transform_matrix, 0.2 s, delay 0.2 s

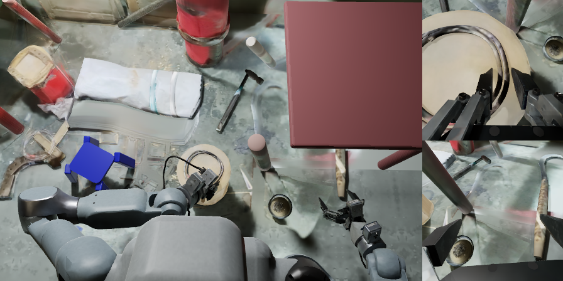R 261 -438 266, 78 26 -57, 31 -95 -2, 101. L 301 -31 253, 41 -42 -81, -67 -74 5, 25. Camera 61 -36 1499, 30 2 -95, 2 -100 -1
right matrix: 0.550 0.305 0.777 0.261 0.163 -0.952 0.259 -0.438 0.819 -0.016 -0.573 0.266; gripper: 0.101
left matrix: 0.622 -0.669 0.407 0.301 -0.524 -0.742 -0.418 -0.031 0.582 0.047 -0.812 0.253; gripper: 0.025

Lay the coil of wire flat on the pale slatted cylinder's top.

right matrix: 0.550 0.306 0.778 0.261 0.163 -0.952 0.259 -0.438 0.819 -0.016 -0.573 0.267
left matrix: 0.623 -0.668 0.406 0.301 -0.516 -0.742 -0.429 -0.052 0.588 0.058 -0.807 0.286
